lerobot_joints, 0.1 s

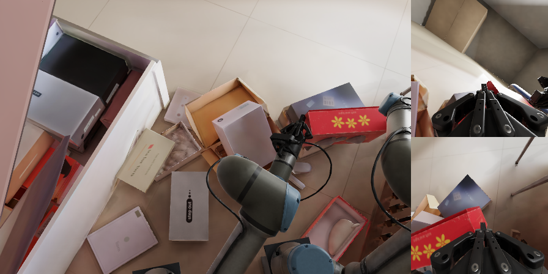R joints -134 -122 -94 -49 107 -14, 436 -729 389, 27 14 -95, -47 -85 -26, 0. L joints -134 -157 -93 65 97 -37, 505 -401 395, 80 -60 -4, -47 -66 58, 0. Camera 52 63 1579, 35 -7 -93, -18 -98 0
{"right_j1.pos": -134.0, "right_j2.pos": -122.2, "right_j3.pos": -94.3, "right_j4.pos": -49.4, "right_j5.pos": 107.1, "right_j6.pos": -13.8, "right_grip.pos": 0, "left_j1.pos": -134.3, "left_j2.pos": -156.8, "left_j3.pos": -92.5, "left_j4.pos": 65.1, "left_j5.pos": 97.1, "left_j6.pos": -36.6, "left_grip.pos": 0}

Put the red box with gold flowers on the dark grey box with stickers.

{"right_j1.pos": -134.3, "right_j2.pos": -123.0, "right_j3.pos": -93.4, "right_j4.pos": -50.4, "right_j5.pos": 107.9, "right_j6.pos": -14.2, "right_grip.pos": 0, "left_j1.pos": -135.0, "left_j2.pos": -157.0, "left_j3.pos": -91.8, "left_j4.pos": 64.2, "left_j5.pos": 96.8, "left_j6.pos": -36.9, "left_grip.pos": 0}
